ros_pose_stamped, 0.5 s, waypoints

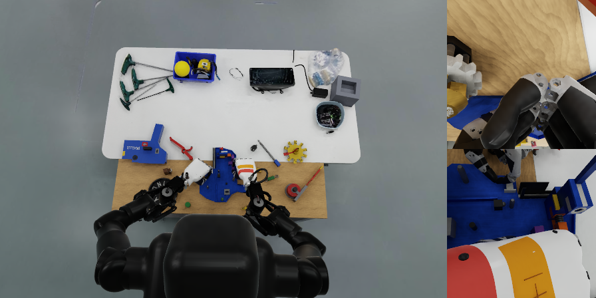R 381 -58 36, 15 64 -75, 99 -5 16, 12, tips -40 132 182, -44 169 202, -46 125 145, -65 132 133, -87 137 128. L 346 46 7, -10 -52 -85, 85 -48 19, 0, tips 37 118 195, 39 156 206, 41 119 149, 61 124 139, 84 127 136. Camera 79 -25 1306, 29 1 -96, 4 -100 0
right_pose: {position: {x: 0.3807, y: -0.0582, z: 0.0356}, orientation: {x: -0.660, y: -0.664, z: -0.300, w: 0.182}}
right_gripper: {position: 0.0122}
right_thumb: {thumb_x: -0.0400, thumb_y: 0.1323, thumb_z: 0.1822}
right_index: {index_x: -0.0443, index_y: 0.1690, index_z: 0.2019}
right_middle: {middle_x: -0.0465, middle_y: 0.1255, middle_z: 0.1447}
right_ring: {ring_x: -0.0650, ring_y: 0.1316, ring_z: 0.1327}
right_little: {little_x: -0.0872, little_y: 0.1367, little_z: 0.1282}
left_pose: {position: {x: 0.3460, y: 0.0462, z: 0.0073}, orientation: {x: 0.844, y: 0.462, z: -0.173, w: 0.210}}
left_gripper: {position: 0.0002}
left_thumb: {thumb_x: 0.0366, thumb_y: 0.1184, thumb_z: 0.1950}
left_index: {index_x: 0.0387, index_y: 0.1557, index_z: 0.2058}
left_middle: {middle_x: 0.0411, middle_y: 0.1189, middle_z: 0.1490}
left_ring: {ring_x: 0.0613, ring_y: 0.1240, ring_z: 0.1392}
left_little: {little_x: 0.0843, little_y: 0.1268, little_z: 0.1363}

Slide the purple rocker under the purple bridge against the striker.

right_pose: {position: {x: 0.3817, y: -0.0590, z: 0.0351}, orientation: {x: -0.660, y: -0.664, z: -0.302, w: 0.180}}
right_gripper: {position: 0.0266}
right_index: {index_x: -0.0443, index_y: 0.1686, index_z: 0.2018}
left_pose: {position: {x: 0.3405, y: 0.0493, z: 0.0011}, orientation: {x: 0.844, y: 0.465, z: -0.177, w: 0.202}}
left_gripper: {position: 0.0000}
left_thumb: {thumb_x: 0.0366, thumb_y: 0.1183, thumb_z: 0.1950}
left_index: {index_x: 0.0387, index_y: 0.1556, index_z: 0.2058}
left_middle: {middle_x: 0.0411, middle_y: 0.1190, middle_z: 0.1489}
